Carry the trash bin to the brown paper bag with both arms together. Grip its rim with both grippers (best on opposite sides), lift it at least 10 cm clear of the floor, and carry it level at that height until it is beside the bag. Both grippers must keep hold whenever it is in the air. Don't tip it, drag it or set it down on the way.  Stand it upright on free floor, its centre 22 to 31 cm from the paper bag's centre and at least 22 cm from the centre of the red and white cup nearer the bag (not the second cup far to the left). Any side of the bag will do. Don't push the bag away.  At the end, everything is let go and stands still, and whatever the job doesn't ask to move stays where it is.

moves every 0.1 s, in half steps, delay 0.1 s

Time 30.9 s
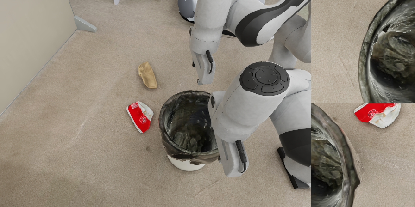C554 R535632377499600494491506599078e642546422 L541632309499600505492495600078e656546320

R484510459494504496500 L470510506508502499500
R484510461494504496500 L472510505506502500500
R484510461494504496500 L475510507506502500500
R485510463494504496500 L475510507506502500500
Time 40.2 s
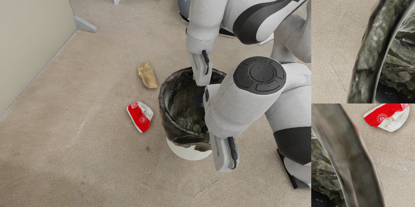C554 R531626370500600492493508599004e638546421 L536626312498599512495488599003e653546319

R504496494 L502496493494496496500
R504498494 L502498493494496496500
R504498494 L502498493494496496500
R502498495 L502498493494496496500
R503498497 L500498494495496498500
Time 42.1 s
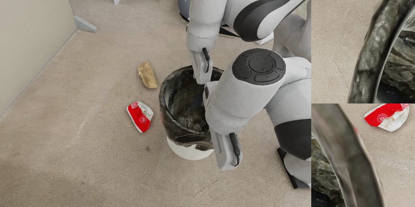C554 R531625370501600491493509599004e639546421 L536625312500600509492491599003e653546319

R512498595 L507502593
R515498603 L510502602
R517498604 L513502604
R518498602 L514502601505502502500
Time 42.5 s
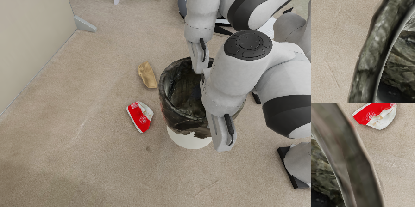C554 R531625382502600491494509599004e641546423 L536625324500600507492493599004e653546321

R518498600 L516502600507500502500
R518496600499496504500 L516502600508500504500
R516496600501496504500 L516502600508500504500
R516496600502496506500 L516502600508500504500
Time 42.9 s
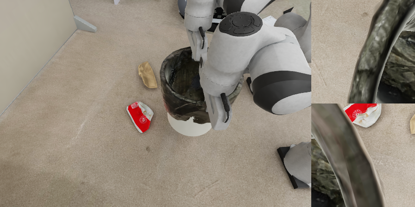C554 R533625396502599490495510599004e646546426 L537625338500600506493494600004e653546322

R516496600502494506500 L516502600507500502500
R515496603504494505500 L517502602507500502500
R515496603506494504500 L517504602509500501500
R513498605506496504500 L513506604509500501500
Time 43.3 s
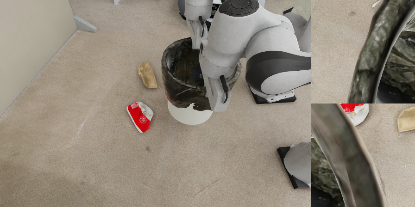C554 R534625409503599488495512599004e649546427 L538624351499600506492494600004e653546324

R512500606508496506500 L513508604508500499500
R510500607508494506500 L511508604508500497500
R510500607510494505500 L511508604508500497500
R510498607510494505500 L511508604508500497500
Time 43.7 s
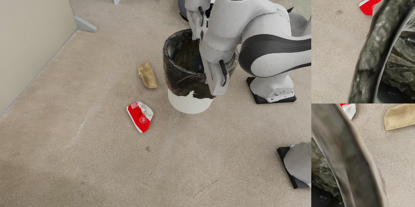C554 R535625423502599487495514599003e651546429 L540624365498600506492494600004e652546325

R510498607510496505500 L511508604508502497500
R512500606510496505500 L511510604508502497500
R511516598510496505500 L512526595508502497500
R508534590510494503500 L511542587508500497500
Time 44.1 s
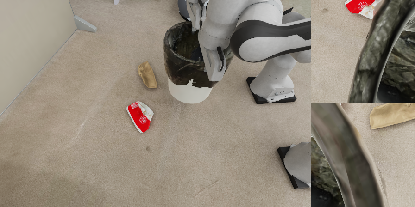C554 R536625437502599487495513599003e652546430 L540624379498600506493494600004e648546327

R505560564510494503500 L509568563508500497500
R500580542510494505500 L507586540506500498500
R493594523510492503500 L505600521505500496500
R492602513510490503500 L508606512
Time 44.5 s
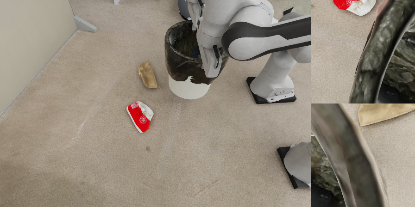C554 R538632445501599486497514599003e651546431 L540631387498600507493492599004e643547329

R491600511510490503500 L512604511
R489592512510490503500 L514594510
R489574510508490504500 L516576509
R489562510506492504500 L515562507
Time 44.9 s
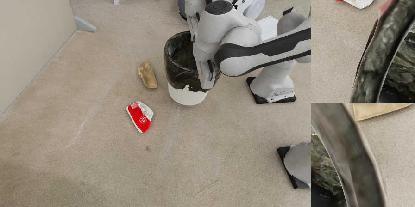C554 R539645445502599488497512599004e646546431 L540645387500600509492491599004e636548330

R490552508506492504500 L515550507
R490544508506492504500 L515540506
R490540508504492505500 L515536506
R489536506505492507500 L515532506
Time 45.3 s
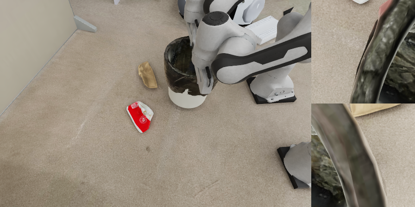C554 R539652446503599489497511599004e642546431 L540652387501600509492491599004e633549331

R489534506505492507500 L514530504
R489530506504492505500 L514524504
R489530504502492506500 L514524504
R489530504502492506500 L514526504
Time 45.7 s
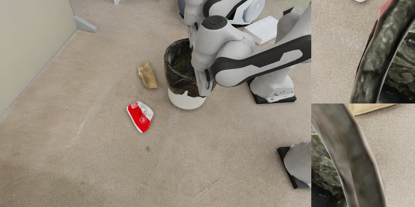C554 R539654446503599490496510599004e640546431 L540655388501600509493491599004e631549331

R489530504502492506500 L514526504
R489526504502492506500 L514522504
R489522504502492506500 L514516504
R489518504502492506500 L513512502
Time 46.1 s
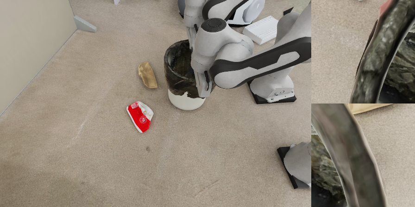C554 R539656446503599490496510599004e639546431 L540657388501600509493491599004e630549331

R488516502502492506500 L513510502
R488514502502492506500 L513508502
R490514501502494506500 L513506500
R489512500501494504500 L513506500
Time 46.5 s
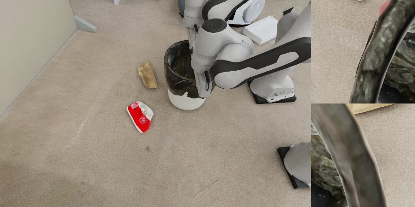C554 R538657447502599490495510599004e639546431 L540658388500600509493491599004e630549332

R493512498 L514506497
R496510499 L514506497
R497510499 L512506498
R503510501 L511506500
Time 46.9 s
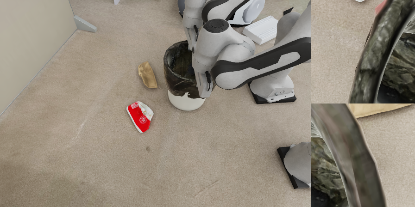C554 R537657446500600491492509599004e638546431 L541658388498600509493491599004e631549331

R503508503 L509506501
R505508502 L506506500
R504508501 L506506500
R504508501 L506506500
R504508501 L506506500
R504508501 L506506500
R504508501 L506506500
R504508501 L506506500
R504508501 L506506500
R504508501 L506506498
R504506501499502498540 L506506498499500498540
R504506501499502498540 L506506498499500498540
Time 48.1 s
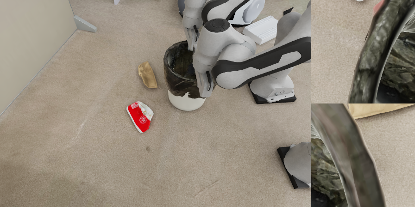C554 R537658446500600491492509599010e637546431 L541658388499600509493491599009e631549331

R502500499499502498540 L503498501499500498540
R496486499501500502540 L492486503503500501540
R493462498501500504528 L487462505503500501528
R491442499501500504512 L487444505503500501513
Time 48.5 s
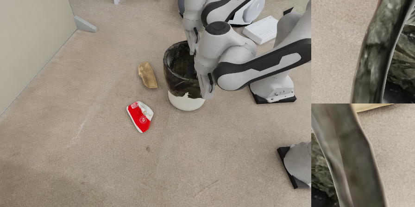C554 R538660447502600491492509599073e636546431 L543660387500600508493492599072e632549331

R493414498 L487416505
R495388498 L489394504
R499368498 L489378504
R504360499 L491374505
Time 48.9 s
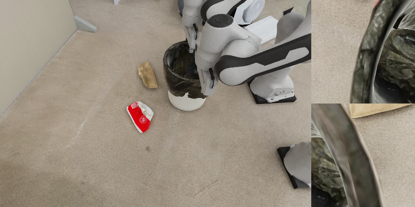C554 R537654447501599490492510599078e639546431 L543652387499600507493493599077e635548331

R508390499 L491404505
R511422500 L494436506506500498500
R511452502506504500500 L494464508507500495500
R511468502508504497500 L494478508507500495500
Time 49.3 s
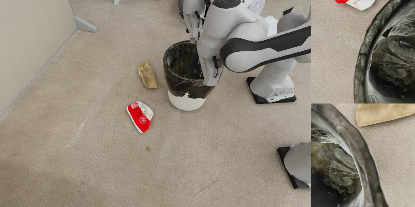C554 R536642446500599488491512599078e645546431 L542641387497600507493493600077e641547329

R510470503508504497500 L494482508506500494500
R510470503508504497500 L494482508506500494500
R508470504506504498500 L494482506505500496500
R506474504 L491486505
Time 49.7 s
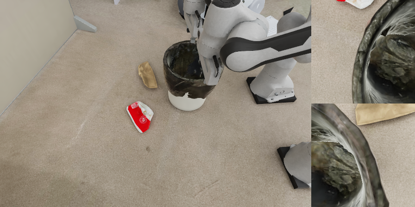C554 R537641446501599489491511599078e646546431 L543640388499600508492492599077e641547329

R506484504 L492492503
R504494505 L496498499
L497502497
R500506500 L497504499
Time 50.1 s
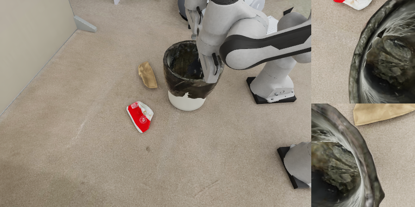C554 R537638447500600490493510599078e648546431 L542638388499600509492491599077e641547329

R499508498 L500504500
R499508498 L501504502
R499506498 L501504502
R499508498 L501504502
R499506498
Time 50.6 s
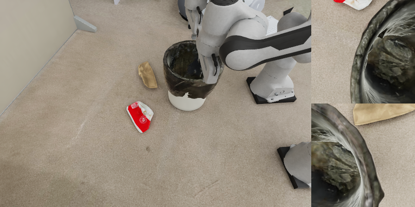C554 R537638447500600491493510599078e648546431 L542638388499600509492491599077e641547329

R499506498
R497504499
R496504501
R496502501
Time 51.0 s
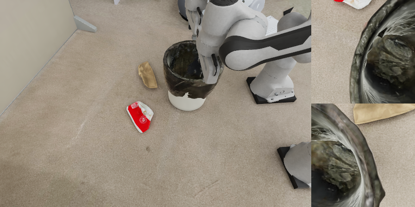C554 R538638446501600490493510599078e648546431 L542639388500600509493491599077e641547329

R496502501
R496502501
R496500501
R496500501
R496500501
R496500499
R496500499
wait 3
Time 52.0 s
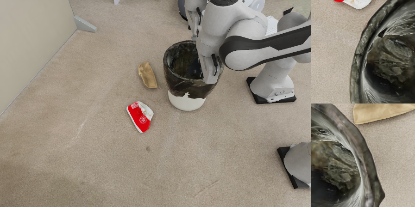C554 R538639447501600491493509599078e648546431 L542639388499600509493491599077e641547329

hold
hold
hold
hold
